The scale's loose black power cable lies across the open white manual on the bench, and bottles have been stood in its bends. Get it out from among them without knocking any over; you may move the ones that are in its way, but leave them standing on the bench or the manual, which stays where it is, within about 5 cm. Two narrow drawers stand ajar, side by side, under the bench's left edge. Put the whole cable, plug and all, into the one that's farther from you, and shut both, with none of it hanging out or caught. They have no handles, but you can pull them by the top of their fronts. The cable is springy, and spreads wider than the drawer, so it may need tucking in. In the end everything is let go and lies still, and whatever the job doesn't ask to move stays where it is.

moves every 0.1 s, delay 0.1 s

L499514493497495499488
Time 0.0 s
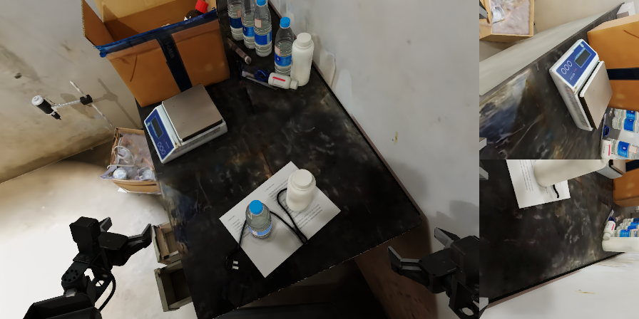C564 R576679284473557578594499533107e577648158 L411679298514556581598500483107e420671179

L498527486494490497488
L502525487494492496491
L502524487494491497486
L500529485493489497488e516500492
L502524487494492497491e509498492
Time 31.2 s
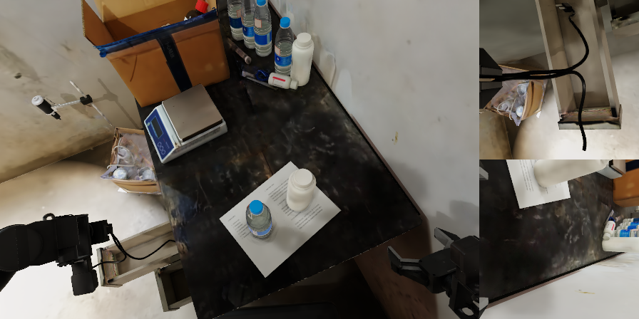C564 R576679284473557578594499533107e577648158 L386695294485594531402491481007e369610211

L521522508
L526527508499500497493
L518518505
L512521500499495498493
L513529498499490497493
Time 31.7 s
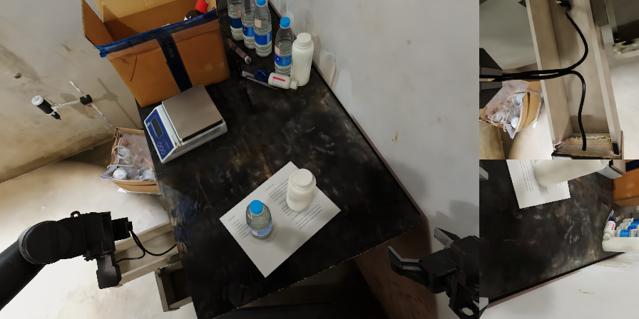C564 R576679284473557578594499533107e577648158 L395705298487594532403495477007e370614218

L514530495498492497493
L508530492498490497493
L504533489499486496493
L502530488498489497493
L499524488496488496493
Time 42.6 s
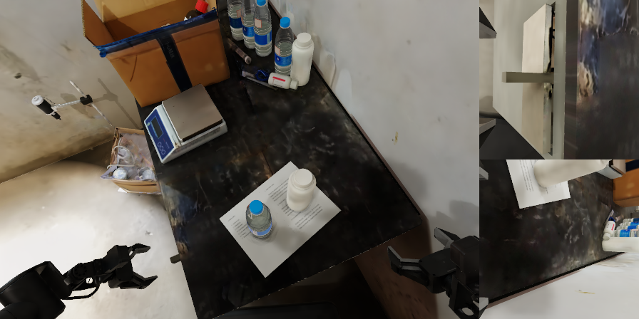C564 R576679284473557578594499533107e577648158 L411714273558578524538499408081e369612205

L497491502
L501499500
hold
hold
hold
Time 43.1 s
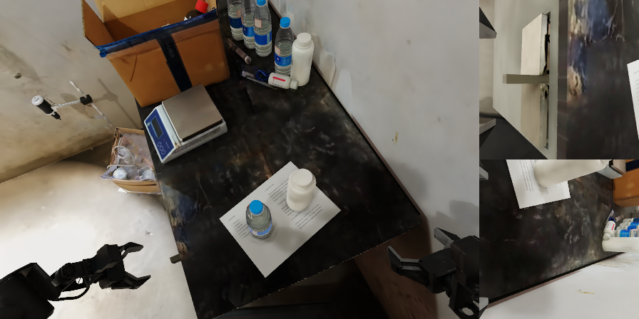C564 R576679284473557578594499533107e577648158 L410712273558578524538500408081e368608202

hold
hold
hold
hold
hold
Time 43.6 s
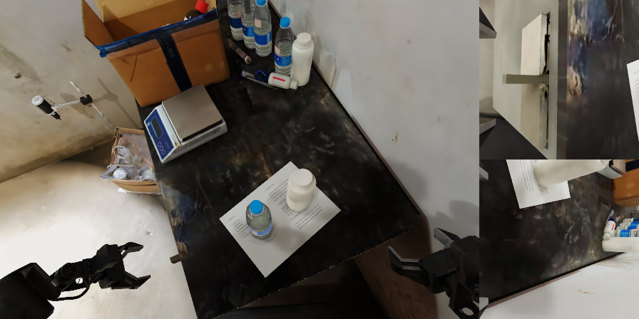C564 R576679284473557578594499533107e577648158 L410712273558578524538500408081e368608202

hold
hold
hold
hold
hold
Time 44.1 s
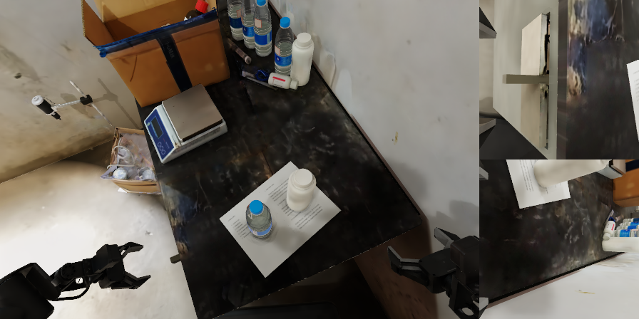C564 R576679284473557578594499533107e577648158 L410712273558578524538500408081e368608202

done
